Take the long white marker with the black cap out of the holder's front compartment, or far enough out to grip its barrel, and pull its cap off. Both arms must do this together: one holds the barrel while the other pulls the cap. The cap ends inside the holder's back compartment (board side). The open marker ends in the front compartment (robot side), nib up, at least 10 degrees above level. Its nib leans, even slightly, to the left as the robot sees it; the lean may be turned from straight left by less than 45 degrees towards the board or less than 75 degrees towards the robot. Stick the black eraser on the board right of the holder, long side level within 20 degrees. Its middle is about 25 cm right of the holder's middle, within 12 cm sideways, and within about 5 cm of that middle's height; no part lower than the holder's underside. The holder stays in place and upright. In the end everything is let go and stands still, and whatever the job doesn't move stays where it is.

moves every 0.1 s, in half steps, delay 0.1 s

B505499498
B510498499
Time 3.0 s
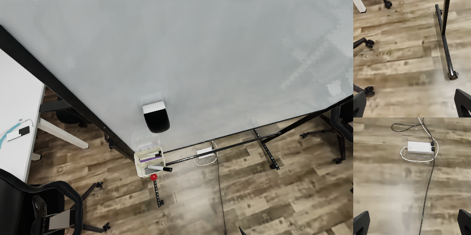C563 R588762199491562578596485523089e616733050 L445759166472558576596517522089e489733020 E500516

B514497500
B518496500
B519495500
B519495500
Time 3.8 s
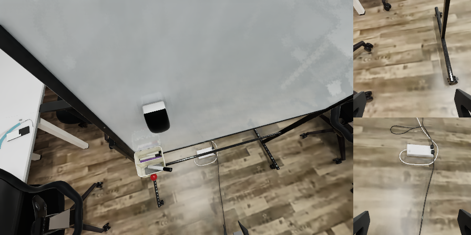C563 R588762207491562578596485523089e615733058 L445759174472558576596517522089e489733028 E500516

B520495500
B520495500
B520495500
B519495500
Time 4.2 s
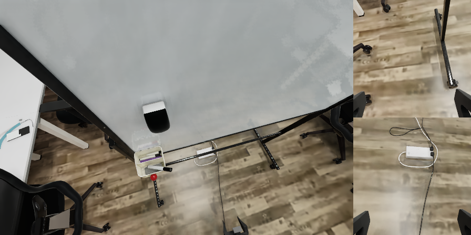C563 R588762212491562578596485523089e615733063 L445759179472558576596517522089e489733033 E500516

B519495500
B519495500
B519495500
B519495500
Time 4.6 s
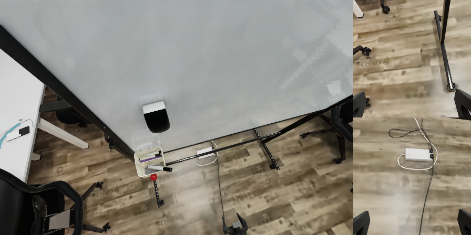C563 R588762217491562578596485523089e615733068 L445759184472558576596517522089e489733038 E500516

B519496500
B519496500
B520496500
B520495500
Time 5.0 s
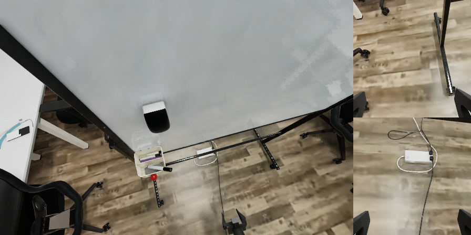C563 R587762222491562578596485523089e615733073 L445759189472558576596517522089e488733043 E500516

B520495500
B519495500
B519495500
B519495500
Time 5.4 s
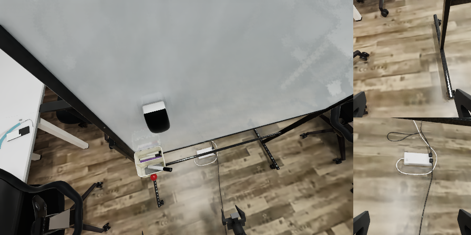C563 R587762227491562578596485523089e615733078 L445759194472558576596517522089e488733048 E500516

B519495500
B519495500
B519495500
B519495500
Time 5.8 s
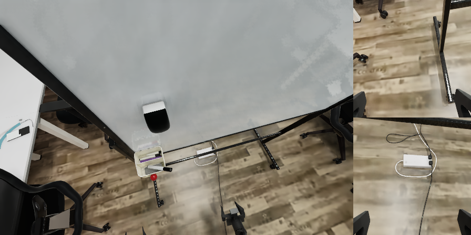C563 R587762232491562578596485523089e615733083 L445759199472558576596517522089e488733053 E500516

B520495500
B520495500
B520495500
B520495500
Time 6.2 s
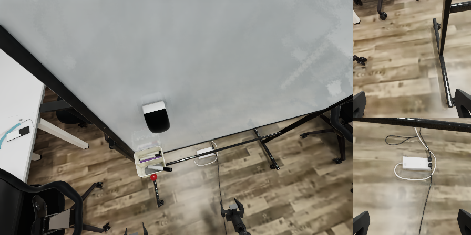C563 R587762237491562578596485523089e615733088 L445759204472558576596517522089e488733058 E500516

B519495500
B519496500
B519496500
B519496500
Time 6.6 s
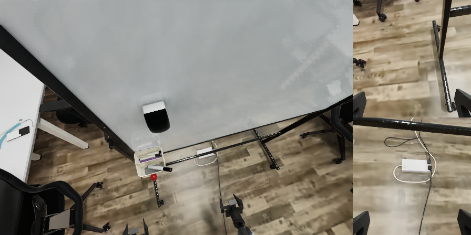C563 R587762242491562578596485523089e615733093 L444759209472558576596517522089e488733063 E500516

B519495500
B519495500
B519495500
B520495500
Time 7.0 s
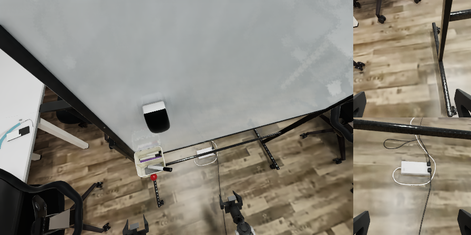C563 R587762247491562578596485523089e615733098 L444759214472558576596517522089e488733068 E500516

B520495500
B520495500
B519495500
B519495500
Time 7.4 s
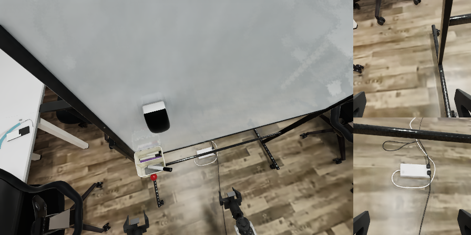C563 R587762252491562578596485523089e615733103 L444759219472558576596517522089e488733073 E500516

B519495500
B519495500
B519495500
B519495500
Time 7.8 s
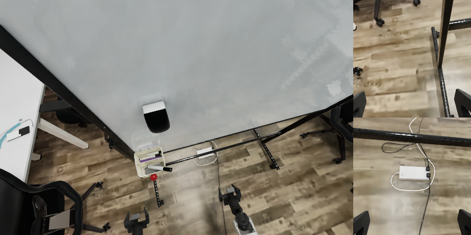C563 R587762257491562578596485523089e615733108 L444759224472558576596517522089e488733078 E500516

B519495500
B520496500
B520496500
B520496500
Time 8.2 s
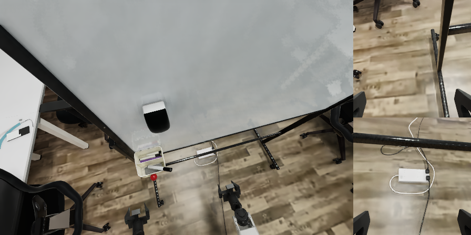C563 R587762262491562578596485523089e615733113 L444759229472558576596517522089e488733083 E500516

B519495500
B514496500
B509497500
B505498500
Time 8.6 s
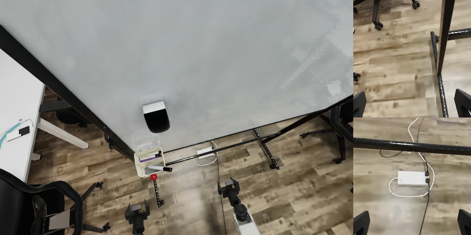C563 R587762266491562578596485523089e614733118 L444759234472558576596517522089e488733087 E500516

hold
hold
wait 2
R483458504507496506500 L504468499505506505500
R465414508514490510500 L509438496510514511500
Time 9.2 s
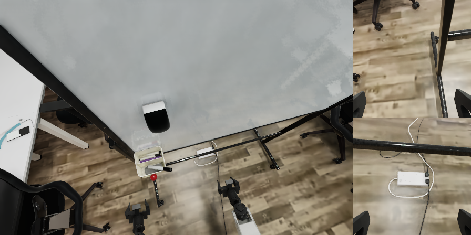C563 R586762267490561578596485524089e614733119 L444759234472558577596517522089e487733088 E500516

R454386512518488512500 L510420494513518515500
R454386514518490512500 L504422491511516515500
R454390514518488510500 L506426491509516514494
R452390511518488510500 L512424493511516515494
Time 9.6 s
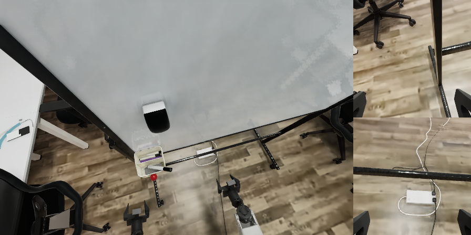C563 R579741269480551584595490529089e614733120 L446744234477549584596524513088e480732083 E500516

R454390512518488512500 L512424493511516515495
R456388512520488513500 L510426492511516513500
R454388512520488513500 L510426492511516515500
R452388511518488510500 L510424492511516515500
